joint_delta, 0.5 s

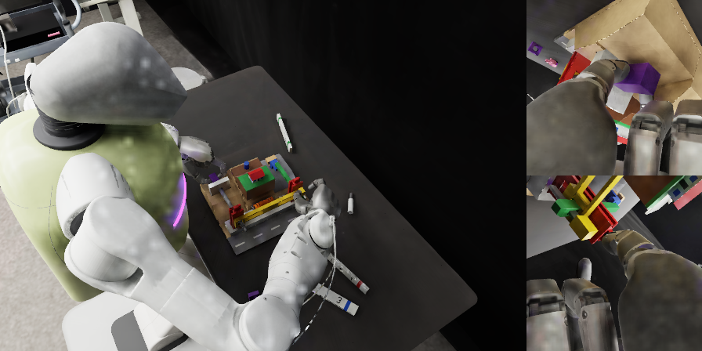R joints 57 -54 10 90 -76 -8 5, 488 -118 125, 7 76 -65, -100 6 -4, 25, tips -41 -76 199, -37 -107 197, -20 -74 103, 1 -77 96, 20 -84 87. L joints -15 -48 62 128 -132 7 -22, 292 87 71, 16 -48 -86, 99 10 13, 20, tips -43 78 197, -42 107 198, -20 74 102, 0 76 96, 18 82 86. Camera 68 -598 1023, 30 52 -80, 86 -50 0

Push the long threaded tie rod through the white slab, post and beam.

R500500500500500500500502t500499500i500500500 L506509490501493508492480t500500500i500500500
